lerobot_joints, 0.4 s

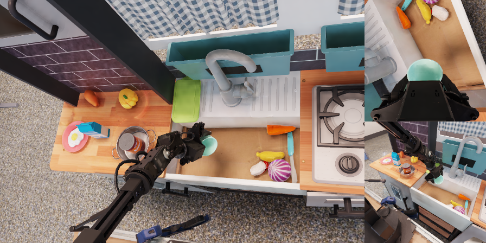R joints -2 3 43 -19 22 133, 298 -28 202, 39 -16 -91, -80 44 -42, 44. Camera 147 -253 838, 27 38 -88, 10 -93 -37
{"j1.pos": -1.7, "j2.pos": 2.8, "j3.pos": 42.8, "j4.pos": -19.2, "j5.pos": 22.2, "j6.pos": 133.1, "grip.pos": 82}

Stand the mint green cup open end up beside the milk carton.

{"j1.pos": 15.5, "j2.pos": -0.5, "j3.pos": 40.0, "j4.pos": -33.1, "j5.pos": 38.8, "j6.pos": 148.6, "grip.pos": 0}
